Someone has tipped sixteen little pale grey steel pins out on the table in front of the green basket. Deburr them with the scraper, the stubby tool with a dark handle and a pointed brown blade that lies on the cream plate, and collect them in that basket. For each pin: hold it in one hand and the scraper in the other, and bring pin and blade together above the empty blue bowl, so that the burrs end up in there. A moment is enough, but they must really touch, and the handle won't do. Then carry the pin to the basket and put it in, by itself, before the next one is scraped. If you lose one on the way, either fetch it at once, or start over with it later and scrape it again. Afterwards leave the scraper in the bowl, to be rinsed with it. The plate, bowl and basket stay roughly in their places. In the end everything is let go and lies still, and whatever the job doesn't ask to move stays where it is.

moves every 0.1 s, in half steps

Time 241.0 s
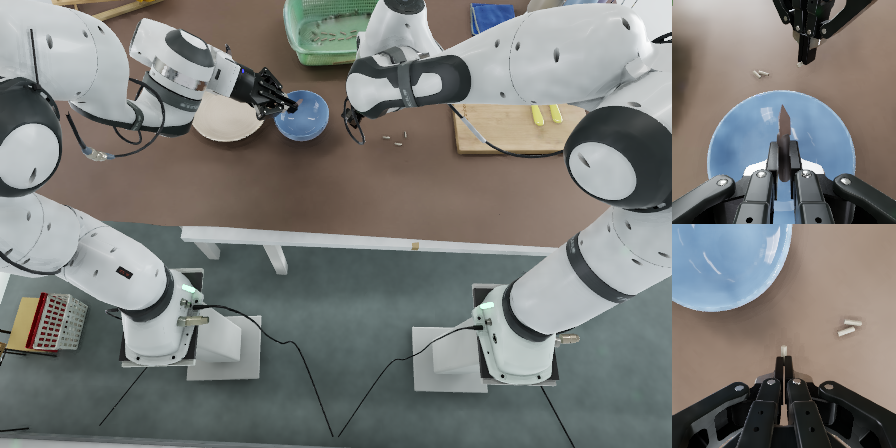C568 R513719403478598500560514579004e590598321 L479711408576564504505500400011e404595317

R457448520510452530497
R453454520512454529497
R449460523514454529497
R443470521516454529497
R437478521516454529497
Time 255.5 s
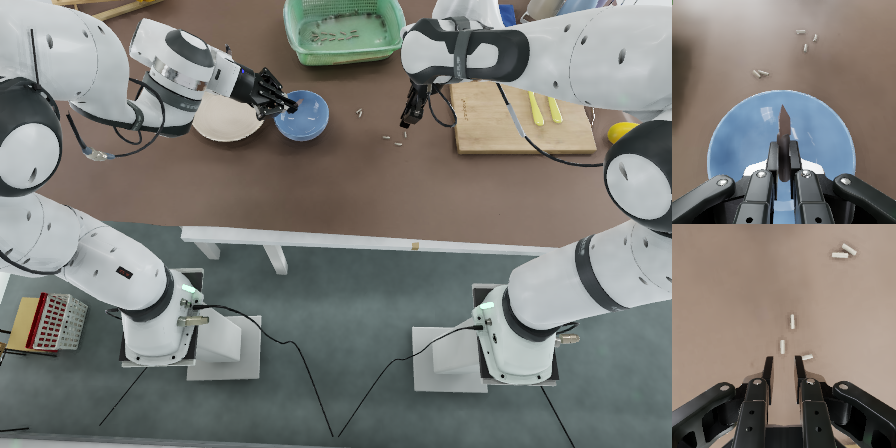C568 R543714400480597488520516597021e599594311 L479711408576564504505500400011e404595317

R505518482502500492500
R503514484
R505512486
R507510486
R507510486
R507510486
R507510486
R507510486
R505508486
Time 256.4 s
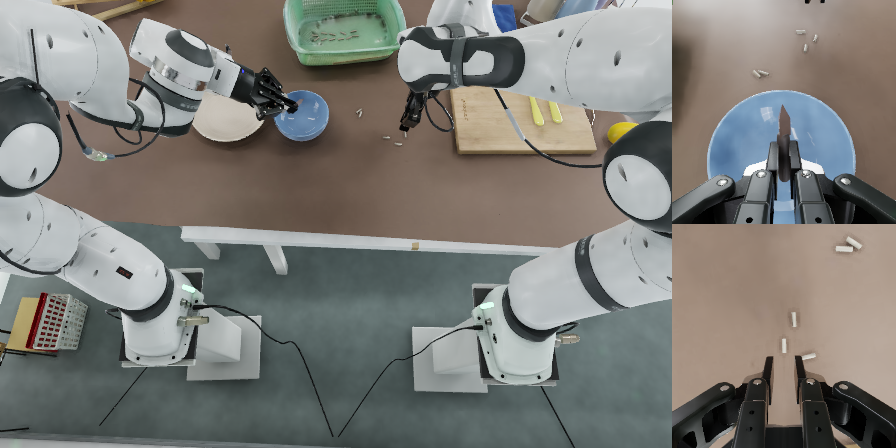C568 R543715399482598488521515597021e598594311 L479711408576564504505500400011e404595317

R503504490
R504498492
R502496496
R504494496
R502494496
R502494496
R502494496
R504494496
R504494496
R504494496
R504494496
R504494496
R504494496
R504494498
R504496498
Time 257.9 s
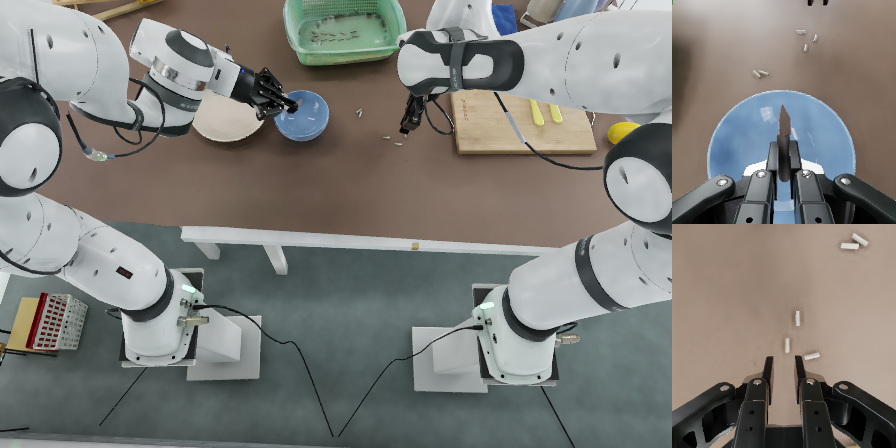C568 R543716398482598488520515597021e598594310 L479711408576564504505500400011e404595317

R504496498
hold
hold
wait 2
R502522498506500494500
R502538496507500488500
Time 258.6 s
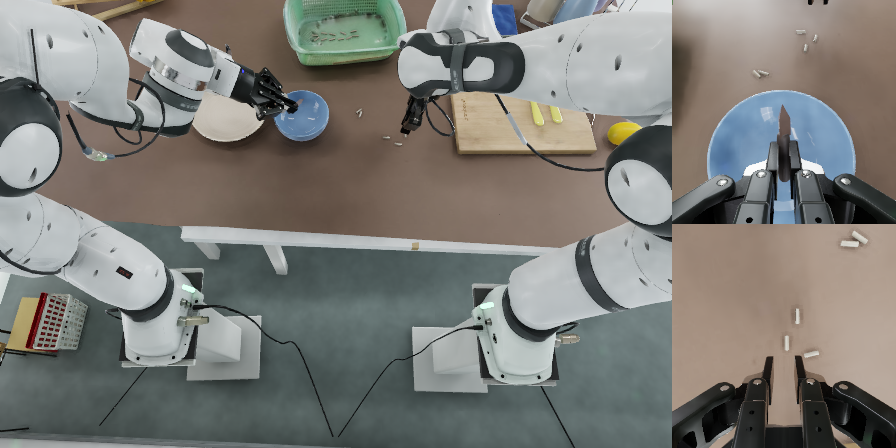C568 R544716397484598490520513597021e598594310 L479711408576564504505500400011e404595317

R500542494507500488500
R496544492507500488500
R496542498505502490500
R494540500505502490500
R492538502504502492500
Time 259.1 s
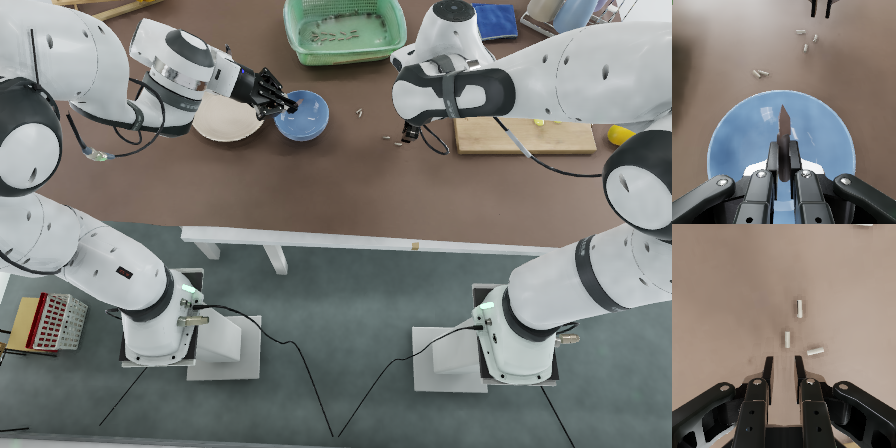C568 R545722395492600496520506598021e597594310 L479711408576564504505500400011e404595317

R490534505502502494500
R490532505502502494500
R490532505504502492500
R488532505506502492500
R486532503506502492500
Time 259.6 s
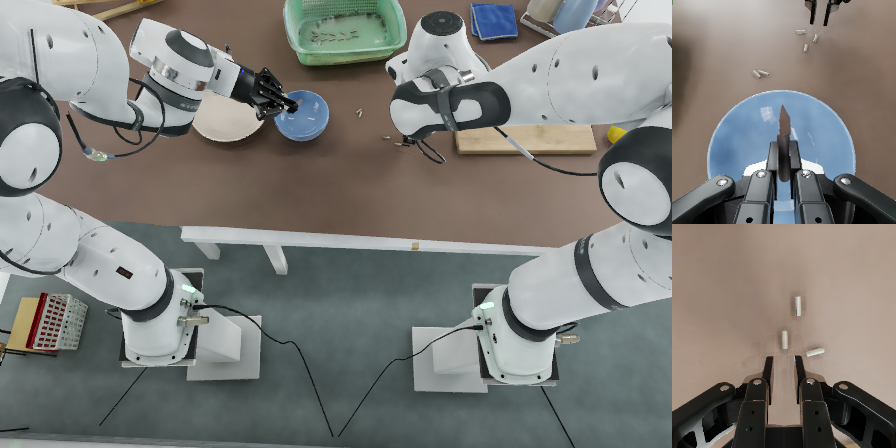C568 R546726395498600500521501598021e596594311 L479711408576564504505500400011e404595317

R486526501502502494500
R486520501
R486516505
R486514505
R486514507
R486514507
R486514505
R486514505
R486514505
R486514505
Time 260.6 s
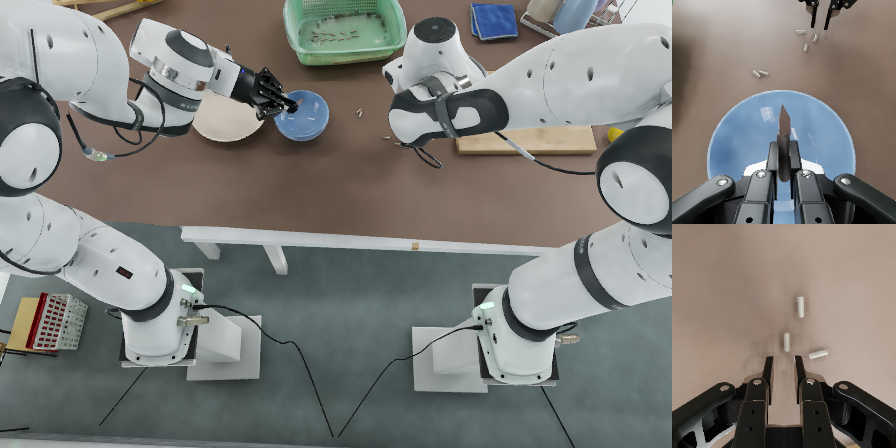C568 R545727395500600501521499598021e596594312 L479711408576564504505500400011e404595317

R486514505
R488512507
R490508509
R495504510
R497500510
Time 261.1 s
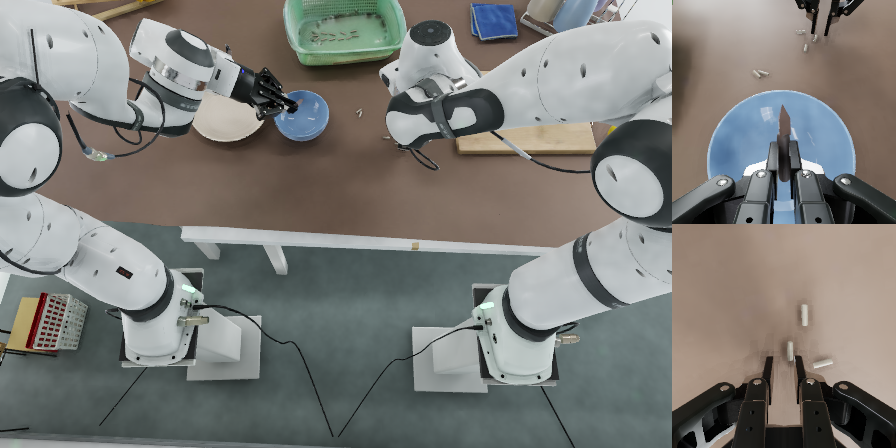C568 R544729395500600500521500598021e595595314 L479711408576564504505500400011e404595317

R498498508
R498496508
R498496506
R498496506
R500496506
R500496506
R500496506
R500496506
R500496506
R500498506
R500502504
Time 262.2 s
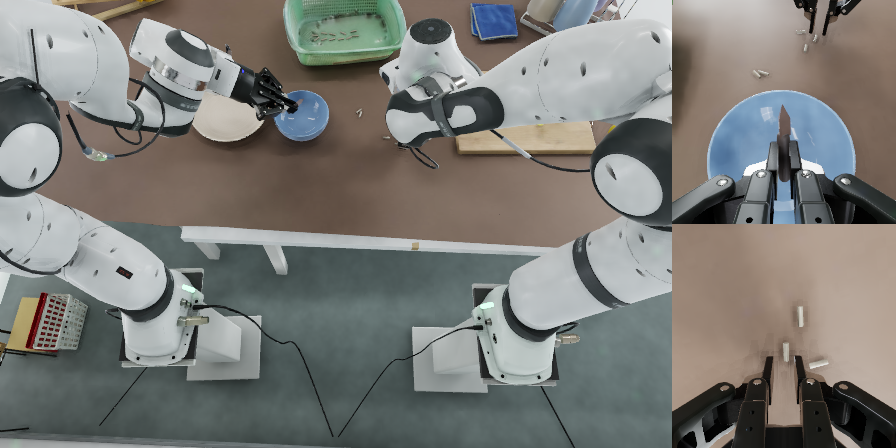C568 R544729396500600500522500598021e595595314 L479711408576564504505500400011e404595317

R500506502
R498510500
R498512500
R498514502
R498514502
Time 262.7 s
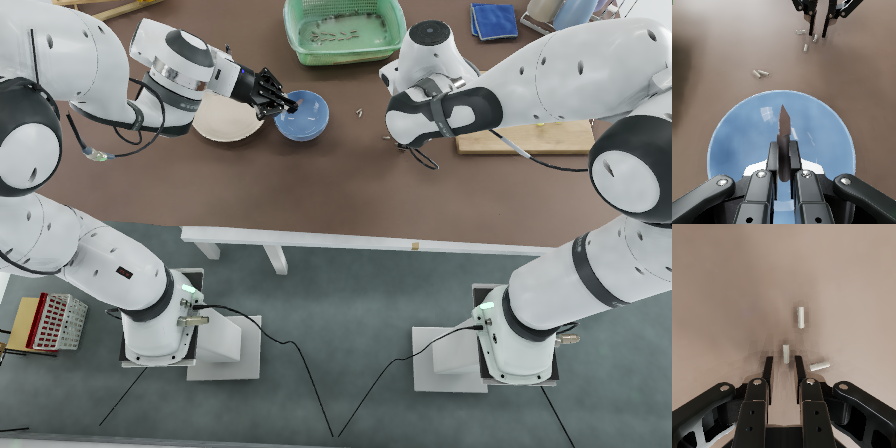C568 R544730395500600500522500598021e595595315 L479711408576564504505500400011e404595317

R498510502
R498506502
hold
hold
hold
